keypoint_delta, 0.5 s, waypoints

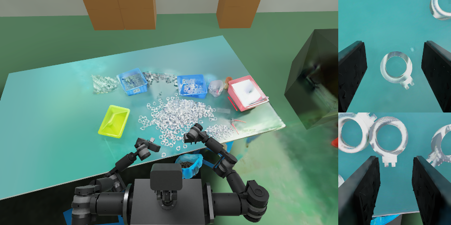R 157 1313 593, -1 99 10, 99 0 12, 25. L -148 1309 572, 19 91 38, 90 -1 -43, 46. Camera 1338, -2 83 55, 100 2 0

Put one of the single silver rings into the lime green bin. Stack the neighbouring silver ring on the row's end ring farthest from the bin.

R499504500505501500496500499 L500504500504501498496501502
